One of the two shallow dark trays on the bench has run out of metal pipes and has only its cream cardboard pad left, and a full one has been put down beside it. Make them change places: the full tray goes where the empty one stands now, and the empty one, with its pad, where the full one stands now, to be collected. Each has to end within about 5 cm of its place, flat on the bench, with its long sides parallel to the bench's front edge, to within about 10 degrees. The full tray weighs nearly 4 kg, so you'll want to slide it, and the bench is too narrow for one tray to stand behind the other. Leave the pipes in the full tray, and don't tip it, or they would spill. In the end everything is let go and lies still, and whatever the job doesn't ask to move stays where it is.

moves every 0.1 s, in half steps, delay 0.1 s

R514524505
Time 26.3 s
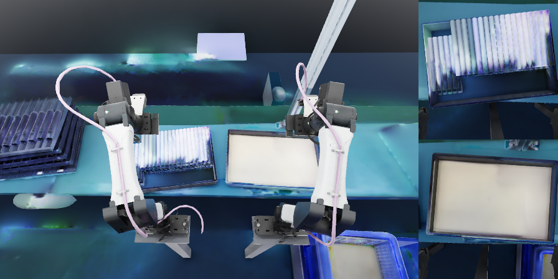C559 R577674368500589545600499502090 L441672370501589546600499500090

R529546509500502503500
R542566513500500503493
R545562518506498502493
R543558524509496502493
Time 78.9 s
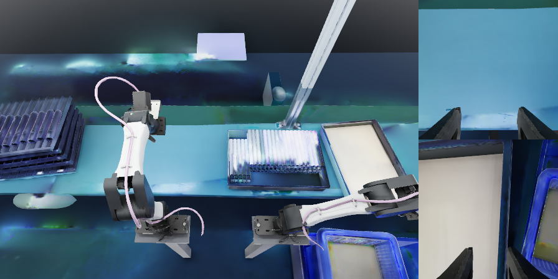C559 R706753324543585529516525404026 L446699386501588548600500498040

R483574498479512506500
R477574501482510508500
R474578499484508510508
R471584493487508512508
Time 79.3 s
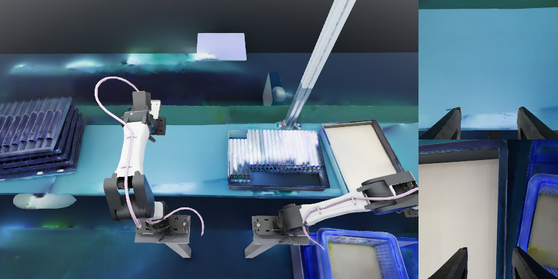C559 R707755326547585522514518403034 L446699386501588548600500498040

R470586492487508512500
R468588494488508514500
R466588497487506515500
R467588498487506515500
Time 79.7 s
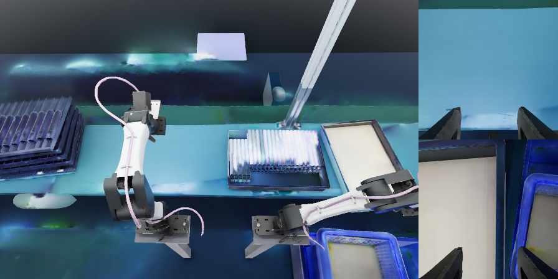C559 R707757326548586519512515402040 L446699386501588548600500498040

R466588497488506514500
R468580494491506513500
R470574492491506513500
R471570491492506512500
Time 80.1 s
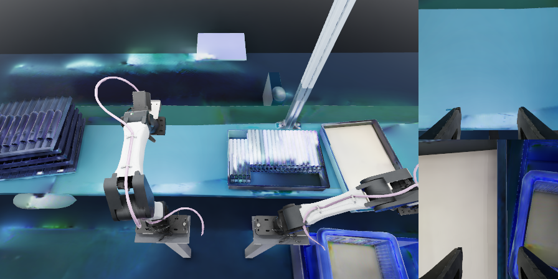C559 R706760327548586516511512401040 L446699386501588548600500498040

R471568491492504512500
R470568492494504513500
R470568492494504513500
R471562493494502513500
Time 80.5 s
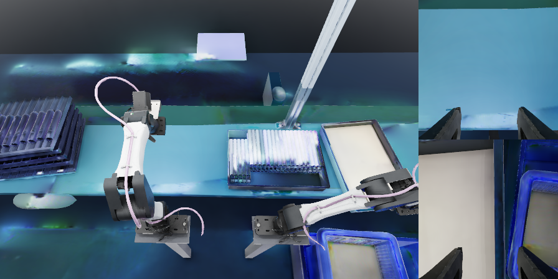C559 R705762327547587514510511401040 L446699386501588548600500498040

R480540496496502510500
R494512498
R501494498
R503492500
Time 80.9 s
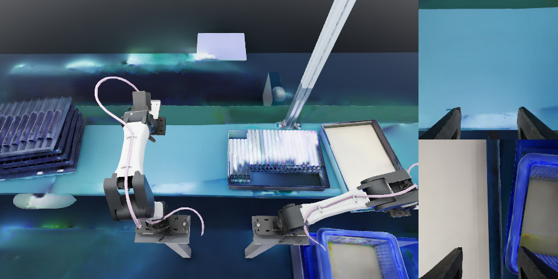C559 R702770326543590512508509401040 L446699386501588548600500498040

R503492500
R503492500
R503492500
R503492500
R503492500
R504492501
R504492501
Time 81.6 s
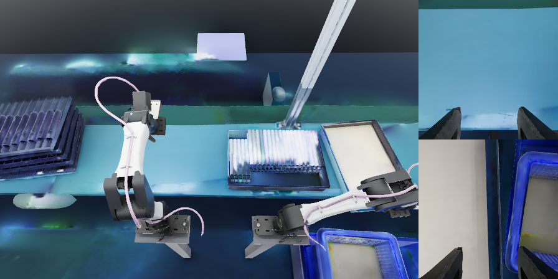C559 R701770326542590512508509401040 L446699386501588548600500498040

R506492502
R506492502
R506492500
R504492501
R506492500
R506492500
R504492501
R503494500
R503496500
R503496500
R510516504502498494500
R517534505504496490500
R517538505504496490500
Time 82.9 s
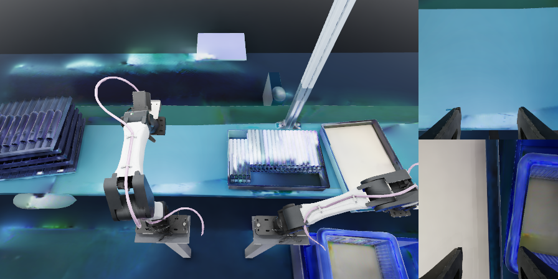C559 R702769326543589512508510401040 L446699386501588548600500498040

R507556504502496494500
R496572505
R490576502
R489572501
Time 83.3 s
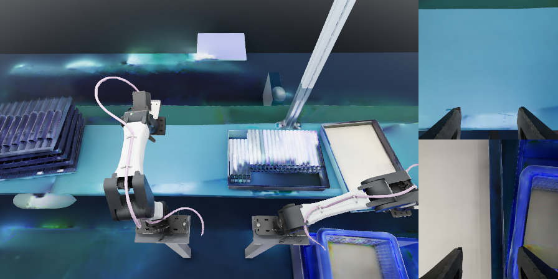C559 R705771327548587513509510401040 L446699386501588548600500498040

R492558501
R495552503
R495552503
R493556502
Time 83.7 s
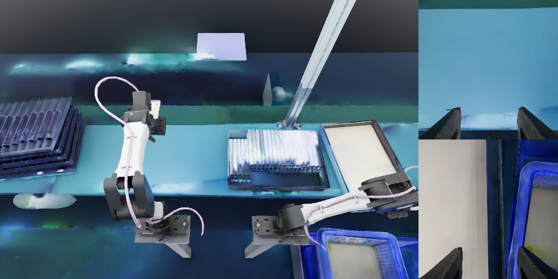C559 R705775327548587513509510401040 L446699386501588548600500498040

R489560501
R486556501499496504500
R486548501
R487542502
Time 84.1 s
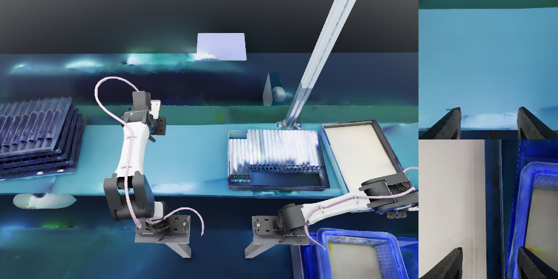C559 R705777327548587514509510401040 L446699386501588548600500498040

R489542501
R486542501
R487542499
R484538500500496506460
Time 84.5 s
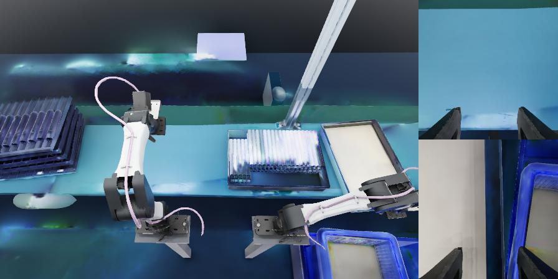C559 R706779327548587514509510401040 L446699386501588548600500498040

R489524501500498503460
R496508502500498500482
R497504503502498501489
R499504502502498501489
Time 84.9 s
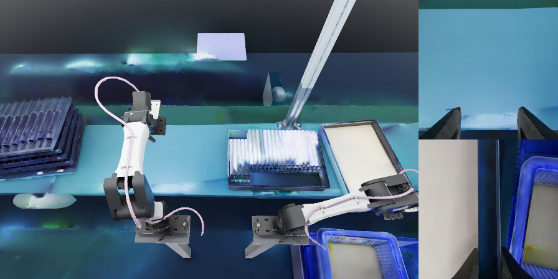C559 R704782327547587513510510401012 L446699386501588548600500498040

R497504503502498501489
R496504505
R497504503
R497504503
R497504503
R497504503
R497504503
R497504503
R497504503
R497458503513496503490
R498412506525492508490
R496368502535490512490
R497324500545488515490
R512326508539492507490
R528338519532494494490
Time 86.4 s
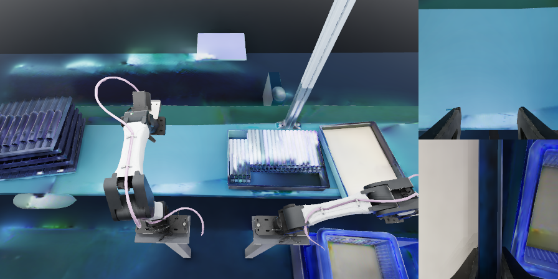C559 R699779323535591522511519403012 L446699386501588548600500498040

R536362529526496486490
R540346512529494485490
R540350512526494486490
R540354512524494484490
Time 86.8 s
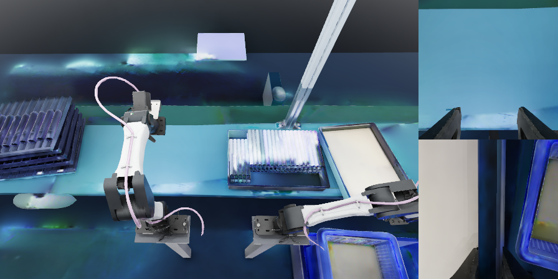C559 R699774322531591527511525404013 L446699386501588548600500498040

R539364516521496482490
R539338505530494484490
R540338509530494484490
R539342513530496484490
